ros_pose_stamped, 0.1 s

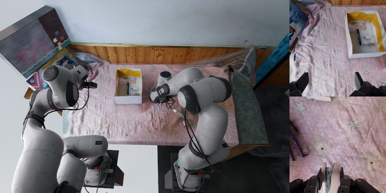R 475 -121 56, 0 0 -100, -35 -94 0, 34. L 351 356 398, 47 -3 -88, 0 -100 4, 89. Camera -194 -16 1157, 55 2 -84, 5 -100 1
right_pose: {position: {x: 0.4746, y: -0.1214, z: 0.0556}, orientation: {x: 0.984, y: -0.176, z: 0.000, w: 0.002}}
right_gripper: {position: 0.0337}
left_pose: {position: {x: 0.3509, y: 0.3562, z: 0.3980}, orientation: {x: 0.970, y: 0.006, z: 0.243, w: 0.018}}
left_gripper: {position: 0.0891}

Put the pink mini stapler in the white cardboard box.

right_pose: {position: {x: 0.4737, y: -0.1214, z: 0.0598}, orientation: {x: 0.985, y: -0.175, z: -0.001, w: 0.000}}
right_gripper: {position: 0.0000}
left_gripper: {position: 0.0892}
